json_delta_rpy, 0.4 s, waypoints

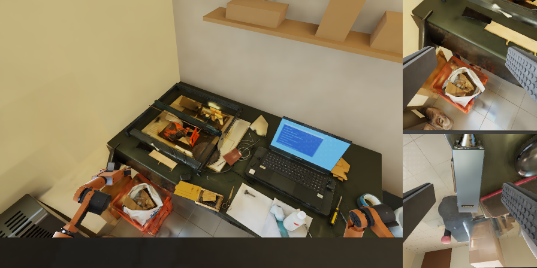R 150 -546 98, -29 -22 -93, 60 -80 0, 70. L 546 393 198, 72 1 -70, 0 -100 -2, 73. Base. Camera 55 1 1013, 66 0 -75, 0 -100 0

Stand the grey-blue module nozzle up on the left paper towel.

{"right": {"position": {"x": -19.2, "y": -18.6, "z": -49.2}, "rotation": {"roll": -0.2, "pitch": 0.1, "yaw": -0.2}, "grip": 0.99}, "base": {"forward": -0.1, "left": 0.0, "turn_left": 0.0}}
